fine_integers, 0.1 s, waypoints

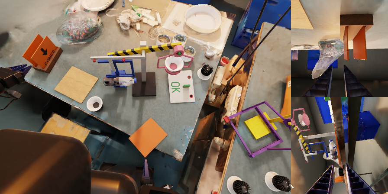R 93 -175 2, 100 8 -3, -4 11 -99, 26. L 466 464 148, 83 -15 -54, 17 99 0, 26. Camera 146 -165 762, 35 4 -94, 11 -99 0
9297,-17485,175,-11834,12278,-10524,2629,46605,46413,14777,1789,21301,-1047,2581

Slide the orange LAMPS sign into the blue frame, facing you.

12028,-17344,247,-12226,11802,-11079,2605,46657,46442,14767,1849,21372,-996,2612
